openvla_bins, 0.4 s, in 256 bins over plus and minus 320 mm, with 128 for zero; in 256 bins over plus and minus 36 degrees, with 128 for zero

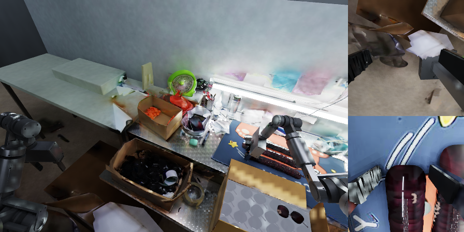R 448 231 1010, -19 70 69, 43 -57 70, 67. L -556 236 752, -2 74 67, 100 2 1, 96. Base. Camera 832, 3 -76 -65

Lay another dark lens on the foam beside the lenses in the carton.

128 129 129 128 128 128 149 128 128 128 128 128 128 255 128 128 128
